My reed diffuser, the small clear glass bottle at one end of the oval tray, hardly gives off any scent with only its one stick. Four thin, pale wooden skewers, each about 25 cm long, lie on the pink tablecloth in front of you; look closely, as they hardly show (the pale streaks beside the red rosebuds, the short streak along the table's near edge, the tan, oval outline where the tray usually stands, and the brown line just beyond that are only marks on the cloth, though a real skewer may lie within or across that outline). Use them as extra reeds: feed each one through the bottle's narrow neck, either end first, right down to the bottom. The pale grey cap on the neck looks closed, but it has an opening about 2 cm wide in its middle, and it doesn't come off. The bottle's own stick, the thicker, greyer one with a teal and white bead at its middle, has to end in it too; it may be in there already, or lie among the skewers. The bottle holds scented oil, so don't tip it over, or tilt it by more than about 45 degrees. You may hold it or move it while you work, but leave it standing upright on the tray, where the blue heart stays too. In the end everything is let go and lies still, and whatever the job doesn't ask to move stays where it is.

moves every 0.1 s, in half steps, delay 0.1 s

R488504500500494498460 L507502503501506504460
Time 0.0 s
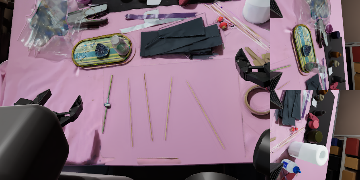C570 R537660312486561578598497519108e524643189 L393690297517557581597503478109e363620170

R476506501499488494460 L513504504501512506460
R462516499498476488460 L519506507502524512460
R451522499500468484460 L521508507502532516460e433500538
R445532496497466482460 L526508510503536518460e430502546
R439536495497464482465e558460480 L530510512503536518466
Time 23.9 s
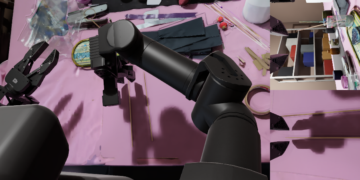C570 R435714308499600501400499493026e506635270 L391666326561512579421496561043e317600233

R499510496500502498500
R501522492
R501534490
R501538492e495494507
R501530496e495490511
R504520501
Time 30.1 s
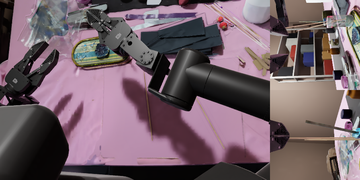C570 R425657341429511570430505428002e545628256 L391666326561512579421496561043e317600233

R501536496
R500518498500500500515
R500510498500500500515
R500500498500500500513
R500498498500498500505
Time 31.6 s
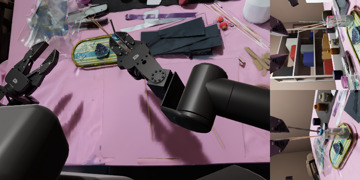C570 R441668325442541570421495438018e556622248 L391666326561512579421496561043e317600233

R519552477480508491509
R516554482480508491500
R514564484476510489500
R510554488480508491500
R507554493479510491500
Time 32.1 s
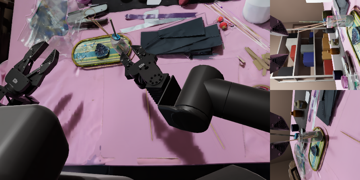C570 R446683320452559565416491446026e554624249 L391666326561512579421496561043e317600233

R511564494472512488500
R506560499472514486500
R505552505472514486500e455526527
R501544504472512488500
R503540506472514488500
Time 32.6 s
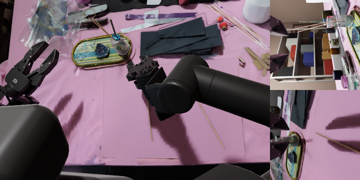C570 R448700317468580550409489459026e545629255 L391666326561512579421496561043e317600233

R501536506470514486500
R499530508470514486500
R497524510472514486500
R497522508474514486500
R497510508485508492500
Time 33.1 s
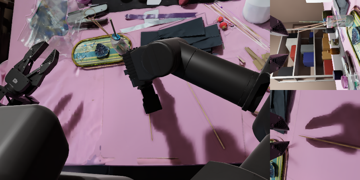C570 R449709317485595528404492474026e532631264 L391666326561512579421496561043e317600233

R497508508483508492500
R503512504478510489500
R495506509485508492500
R499506506483508492500
R500510502479510491500
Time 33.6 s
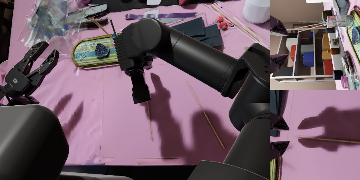C570 R449712317493599513402496483026e522631270 L391666326561512579421496561043e317600233

R499506506482508490500
R498508502485506492500
R498510502485506494500
R500506502491504495500
hold
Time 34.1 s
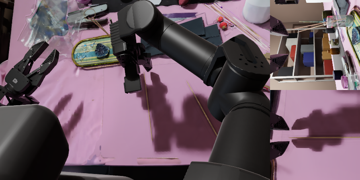C570 R449714317500600500401500490026e514629275 L391666326561512579421496561043e317600233

hold
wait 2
R497508496
R499520492502498502500
R499530492
R501536492
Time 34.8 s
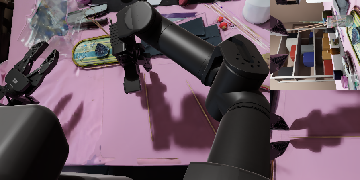C570 R449717317499600501401499488026e513629275 L391666326561512579421496561043e317600233

R501528496
R499522496
R499514496
R499510496e501492508
R500506498500500500474e501492508
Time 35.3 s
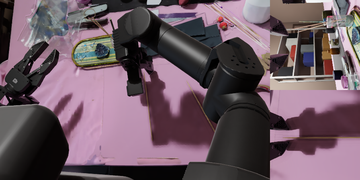C570 R448722315499600500401499489026e512630274 L391666326561512579421496561043e317600233

R507502503502498498474
R504502501500500498482
R504502501
R504502501
R504502499
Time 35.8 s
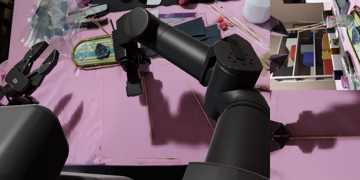C570 R448722316499600500401499488002e513629275 L391666326561512579421496561043e317600233

R504502499
R500478502504498501499
R498456502507496503499
R480422503514494510499
R471400506520490513499
R467390507524488515499
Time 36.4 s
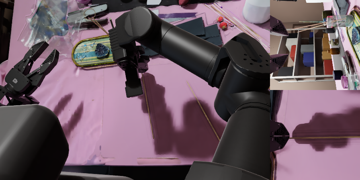C570 R447709317496599510401498483002e519628274 L391666326561512579421496561043e317600233

R469388510526488514499
R470388514527486516499
R472388518529486516499
R475386522531486516499
R473384524531484518499
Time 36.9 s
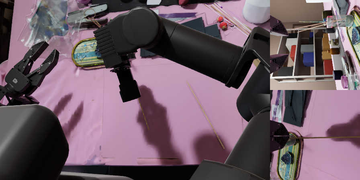C570 R440682320482593532405492470002e529625273 L391666326561512579421496561043e317600233

R475386526533484518499
R478390527533484516499
R477398525533484518499
R482402529533484518499
R486412526533484516499
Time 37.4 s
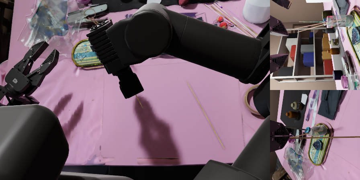C570 R435657326463577552412489454002e536620272 L391666326561512579421496561043e317600233

R486418528533484516499
R485428524533484516499
R489436524533486516499
R488448518531484516499
R488454518531484516499
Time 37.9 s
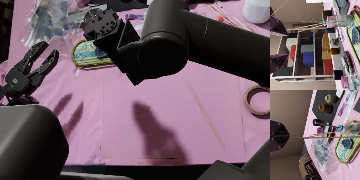C570 R431639334445552566421494439002e544618268 L391666326561512579421496561043e317600233

R490464516529484516499
R492474513529484516499
R493488509524488515499
R492500501520488511499
R494504499511492507499
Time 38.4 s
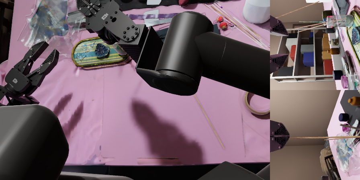C570 R429632338431526568430502428002e550620261 L391666326561512579421496561043e317600233

R499508504
R493502507502498502499
R491500507
R494500503
R496496501
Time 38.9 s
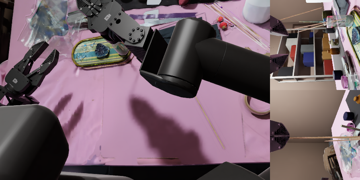C570 R428634339430524567431503428002e549621259 L391666326561512579421496561043e317600233

R496496499
R496496499
R496496499
R498496498
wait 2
R491496505505500505499
R483492510507500509499
R479504511505500509499
R477502511507500509499
R479508509507500507499
